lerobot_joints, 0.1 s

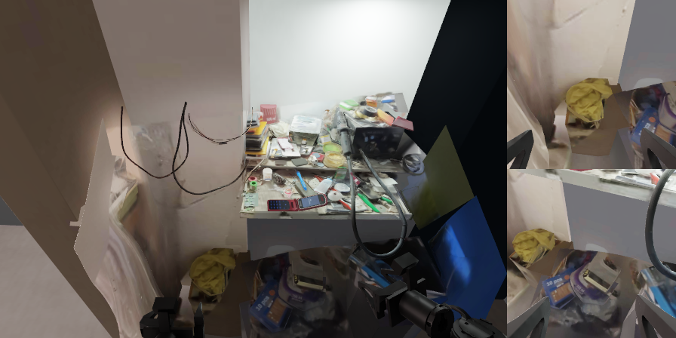R joints 20 -20 -4 128 -11 -42 19, 485 -221 14, 82 36 -44, 41 -91 1, 68. L joints -30 3 2 -125 3 26 1, 451 241 -57, 93 -1 -36, -1 -100 0, 89. Torso joints -450. Base. Camera 153 60 574, 81 1 -58, 1 -100 0
{"right_j1.pos": 19.8, "right_j2.pos": -20.3, "right_j3.pos": -4.0, "right_j4.pos": 128.2, "right_j5.pos": -11.4, "right_j6.pos": -42.4, "right_j7.pos": 19.3, "right_grip.pos": 76, "left_j1.pos": -30.2, "left_j2.pos": 2.9, "left_j3.pos": 2.5, "left_j4.pos": -125.3, "left_j5.pos": 3.5, "left_j6.pos": 26.4, "left_j7.pos": 0.8, "left_grip.pos": 99, "t1.pos": -450.0, "forward.pos": 0.0, "left.pos": 0.0, "turn_left.pos": 0.0}

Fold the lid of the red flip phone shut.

{"right_j1.pos": 14.0, "right_j2.pos": -26.1, "right_j3.pos": -4.0, "right_j4.pos": 125.9, "right_j5.pos": -13.7, "right_j6.pos": -44.5, "right_j7.pos": 25.9, "right_grip.pos": 77, "left_j1.pos": -30.2, "left_j2.pos": 2.9, "left_j3.pos": 2.5, "left_j4.pos": -125.3, "left_j5.pos": 3.5, "left_j6.pos": 26.4, "left_j7.pos": 0.8, "left_grip.pos": 99, "t1.pos": -450.0, "forward.pos": -0.2, "left.pos": 0.0, "turn_left.pos": 0.0}
